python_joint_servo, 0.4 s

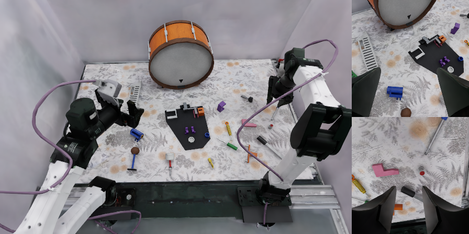R joints -12 104 91 -61 2 1, 362 -386 143, 27 -9 -96, -23 -97 3, 39. L joints -16 42 47 -21 13 -1, 261 193 283, 84 -47 -26, -47 -88 7, 88. Camera -126 23 853, 51 2 -86, 0 -100 -2
right.servo_j([-0.205, 1.813, 1.583, -1.058, 0.027, 0.015])
right.gripper.move(0.039)
left.servo_j([-0.275, 0.726, 0.819, -0.369, 0.230, -0.016])
left.gripper.move(0.088)

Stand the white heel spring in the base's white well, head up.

right.servo_j([-0.287, 1.915, 1.529, -1.116, 0.004, -0.008])
right.gripper.move(0.038)
left.servo_j([-0.323, 0.589, 0.603, -0.163, 0.332, 0.008])
left.gripper.move(0.089)
